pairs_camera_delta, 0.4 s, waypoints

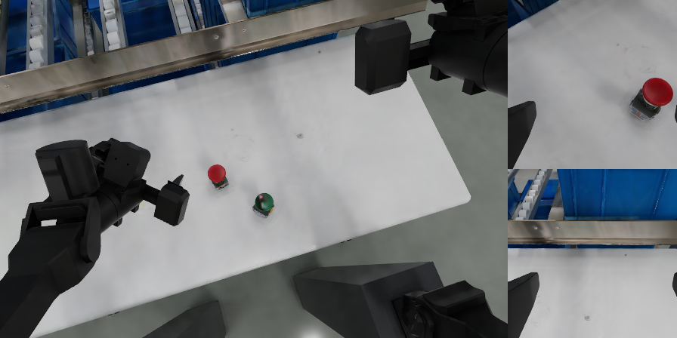R 171 -162 377, -25 -52 82, 95 -28 12, 86. L -174 1 583, 30 -38 88, 91 40 -13, 86. Camera 746, 1 -30 -95

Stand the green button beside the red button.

R: position x=+0 y=+0 z=+0 | L: position x=+7 y=+4 z=+105 rotation rx=+0.0 ry=-0.2 rz=-0.5
